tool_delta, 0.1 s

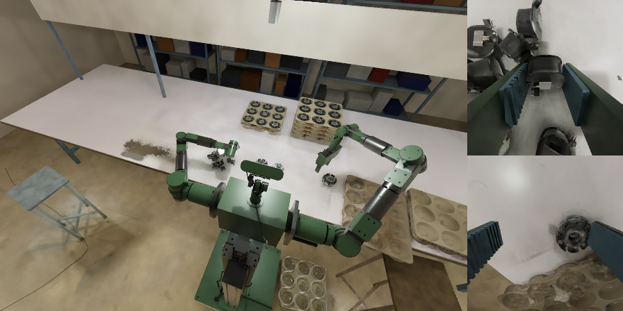R 553 940 753, 0 100 0, 81 0 59, 86. L -56 1070 978, -23 85 48, 89 -1 45, 32. Camera 1101, 1 75 67, 100 -1 0

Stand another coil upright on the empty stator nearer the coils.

R500500500 L505500493500484500468
